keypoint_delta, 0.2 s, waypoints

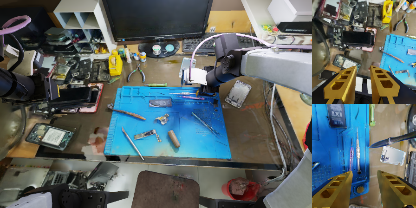R 152 493 358, -34 89 31, 5 -31 95, 48. L -325 340 234, -8 91 42, 98 1 17, 24. Camera 552, -4 87 49, 100 4 0

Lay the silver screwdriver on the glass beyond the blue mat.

R495500504498498507497500498 L492498478508506486499504491
